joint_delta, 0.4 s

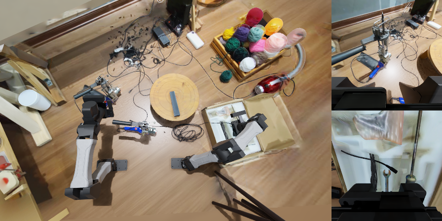R joints -56 118 105 -78 -2 -71, 180 -587 114, 3 3 -100, 24 -97 -2, 19. L joints 0 72 70 -41 0 -1, 334 250 230, 74 0 -67, 1 -100 1, 73. Camera 107 -33 1079, 25 -8 -97, -2 -100 8

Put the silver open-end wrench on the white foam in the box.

R493499490511504498521
